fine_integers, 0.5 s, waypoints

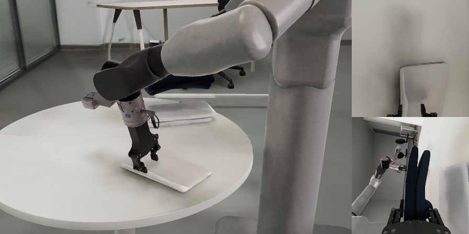R 385 -228 161, 13 98 -15, 8 -16 -98, 41. L 369 231 41, -12 -30 -95, -40 -86 32, 40. Camera 136 1137 545, 16 -91 -38, -98 -18 0
38497,-22839,16114,-17262,275,-1703,4127,36872,23078,4080,27554,-6067,-728,4018

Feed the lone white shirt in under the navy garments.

38494,-22812,16078,-17249,272,-1704,0,36409,24503,3468,27867,-6759,-962,4003
